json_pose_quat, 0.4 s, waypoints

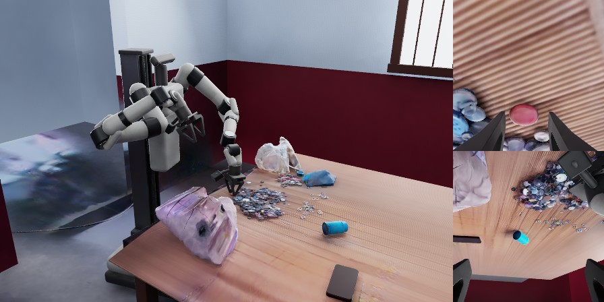R 279 -248 310, 56 0 -83, -2 100 -2, 89. L 382 -112 18, -5 -6 -100, -76 65 0, 34. Camera 909 -1657 811, -32 88 -34, 94 34 0
{"right": {"position": [0.279, -0.248, 0.310], "rotation": [0.293, -0.011, 0.956, -0.005], "gripper": 0.089}, "left": {"position": [0.382, -0.112, 0.018], "rotation": [0.035, 0.417, -0.908, 0.015], "gripper": 0.034}}

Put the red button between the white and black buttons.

{"left": {"position": [0.383, -0.112, 0.013], "rotation": [0.032, 0.412, -0.910, 0.019]}}
